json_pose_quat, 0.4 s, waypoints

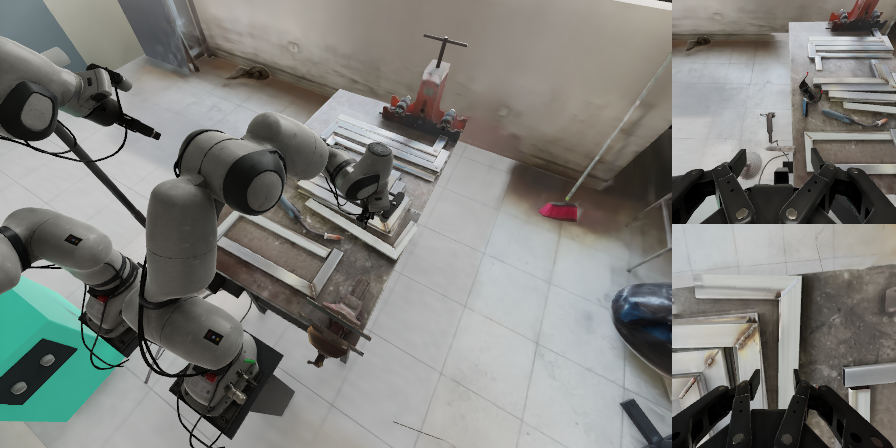R 602 -356 73, 0 1 -100, -99 11 0, 51. L 351 266 411, 50 -1 -86, 0 -100 0, 89. Camera 1 -559 971, 49 28 -83, 49 -87 0
{"right": {"position": [0.602, -0.356, 0.073], "rotation": [0.002, -0.666, 0.746, 0.003], "gripper": 0.051}, "left": {"position": [0.351, 0.266, 0.411], "rotation": [0.003, 0.965, -0.001, 0.262], "gripper": 0.089}}

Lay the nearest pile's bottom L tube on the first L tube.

{"right": {"position": [0.582, -0.343, 0.078], "rotation": [-0.003, -0.658, 0.753, 0.001]}}
